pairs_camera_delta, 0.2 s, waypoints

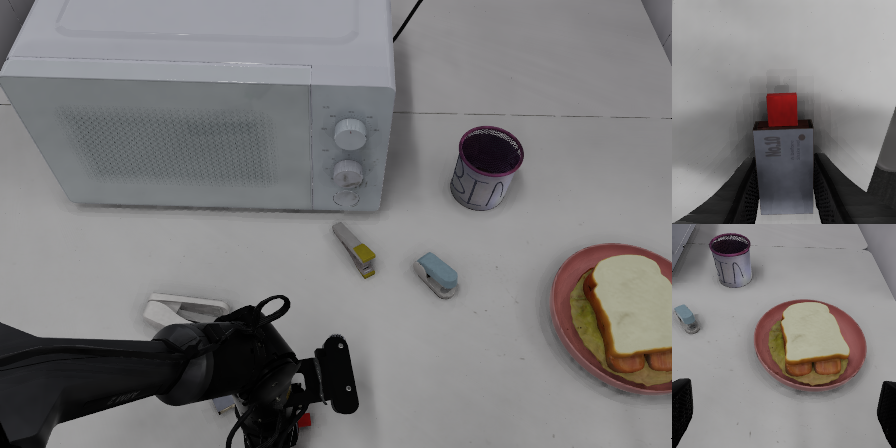R 322 175 440, 5 -42 91, 100 3 -4, 100. L -74 232 677, -3 55 83, 17 82 -54, 30. Camera 708, 2 -56 -83

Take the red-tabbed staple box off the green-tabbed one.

L: position x=+0 y=+0 z=+0 grip=-10
